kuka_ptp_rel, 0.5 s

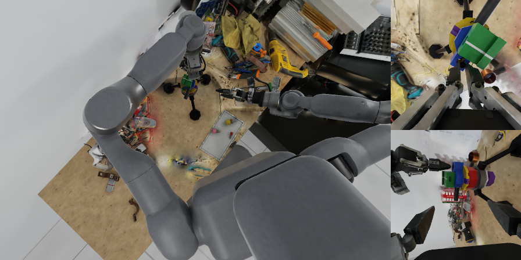R joints -70 4 -3 127 137 -1 -12, 376 -107 231, 57 75 -33, -7 -36 -93, 88. L joints -43 -84 83 -72 -9 -42 72, 512 -27 219, -2 2 -100, 20 98 2, 11. Camera 172 95 1094, 11 -5 -99, -39 -92 0

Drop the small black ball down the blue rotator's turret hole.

R: GRIP(88.2)
L: PTP_REL {A1 0.48, A2 -0.06, A3 0.14, A4 0.01, A5 0.67, A6 0.21, A7 -0.48}
L: GRIP(0.0)
